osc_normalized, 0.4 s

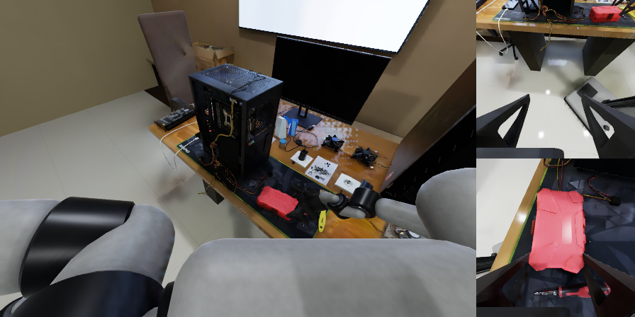R 380 -146 40, 27 57 -78, 89 -45 -2, 83. L 200 397 87, 63 -48 -61, -61 -80 0, 89. Base. Camera 62 61 634, 70 0 -72, 0 -100 0

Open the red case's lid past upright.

[0.043, -0.058, 0.080, 0.216, 0.441, 0.014, -0.59, 0.000, 0.000, 0.000, 0.000, 0.000, 0.000, -1.00, 0.000, 0.000, 0.000]
